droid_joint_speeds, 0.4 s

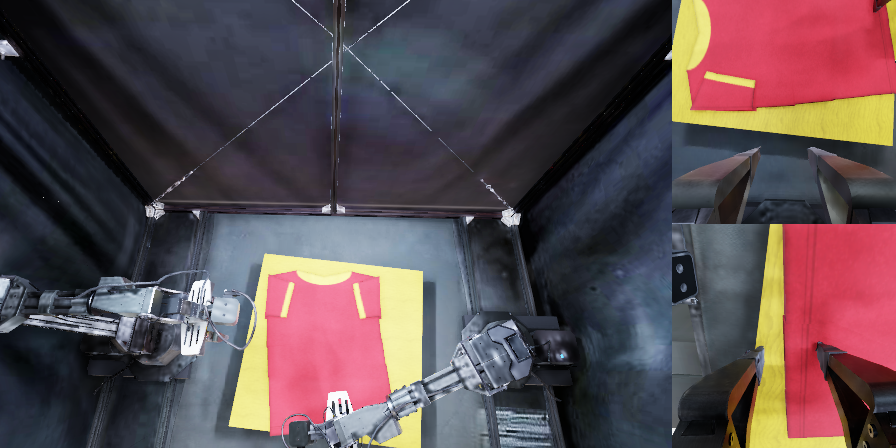R joints 24 27 -13 0 74 18, -201 -30 98, 0 0 -100, 99 11 0, 40. L joints 1 -42 36 0 71 -1, 3 241 252, 1 -42 -91, -100 -2 0, 40. Camera -170 5 1137, 44 -1 -90, 2 -100 2

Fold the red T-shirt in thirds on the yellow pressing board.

[0.00, -0.06, 0.00, 0.01, 0.01, -0.02, 0.44, 0.00, 0.00, 0.00, 0.00, 0.00, 0.00, 0.37]
